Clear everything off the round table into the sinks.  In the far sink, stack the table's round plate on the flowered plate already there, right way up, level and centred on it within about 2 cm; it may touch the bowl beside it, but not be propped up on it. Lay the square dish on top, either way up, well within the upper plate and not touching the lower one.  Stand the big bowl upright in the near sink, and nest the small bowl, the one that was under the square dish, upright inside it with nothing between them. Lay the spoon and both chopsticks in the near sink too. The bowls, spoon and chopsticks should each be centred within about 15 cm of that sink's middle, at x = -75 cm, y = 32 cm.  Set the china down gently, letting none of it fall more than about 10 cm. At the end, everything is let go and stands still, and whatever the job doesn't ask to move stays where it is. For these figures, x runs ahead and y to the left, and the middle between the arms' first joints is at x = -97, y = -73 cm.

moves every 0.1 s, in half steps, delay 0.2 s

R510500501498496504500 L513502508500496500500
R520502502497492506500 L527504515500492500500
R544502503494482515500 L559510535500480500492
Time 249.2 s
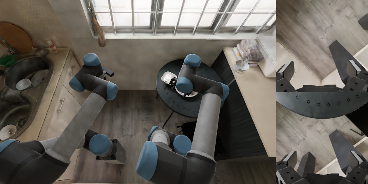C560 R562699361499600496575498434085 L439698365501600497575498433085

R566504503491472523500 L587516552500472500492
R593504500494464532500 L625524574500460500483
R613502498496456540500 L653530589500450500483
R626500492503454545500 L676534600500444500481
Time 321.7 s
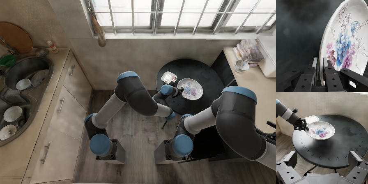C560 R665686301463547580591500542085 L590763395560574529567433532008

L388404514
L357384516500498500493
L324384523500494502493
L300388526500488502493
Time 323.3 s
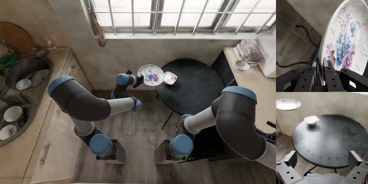C560 R665686301463547580591500542085 L501732408547576545558435549008

L244488522500476502493
L244490520500476502493
L244492520500476502493
L242492518500476502493
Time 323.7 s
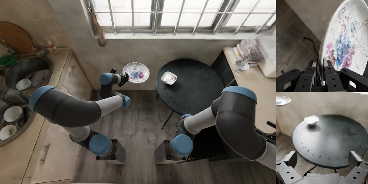C560 R665686301463547580591500542085 L471730412541576550553436555008

L243492516500476504493
L243490516500478504493
L243490514500478504493
L243492514500478502493
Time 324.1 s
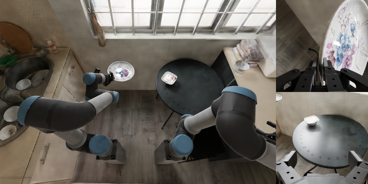C560 R665686301463547580591500542085 L440730414535577554548436560008

L243492512500476502493
L243492510500476502493
L242492508500476502493
L242492506500476502493
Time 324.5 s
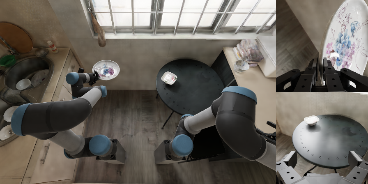C560 R665686301463547580591500542085 L410728416529577557544437564008

L242494506500478502493
L242494508498478502493
L242494508498478502493
L241494510498476502493
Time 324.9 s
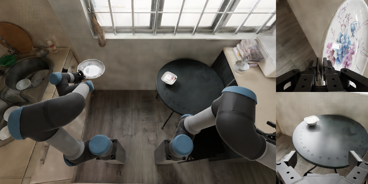C560 R665686301463547580591500542085 L380727417522577559538437568008

L241494510498476502493
L243494512500476502493
L245494514500478502493
L245494514500478502493
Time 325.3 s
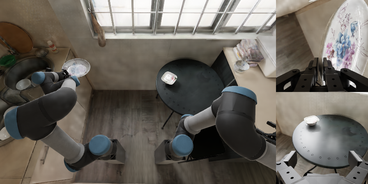C560 R665686301463547580591500542085 L349726419515578560532438572008

L247496516498478502493
L247496516498478502493
L249496516498478502493
L249496516498478502493
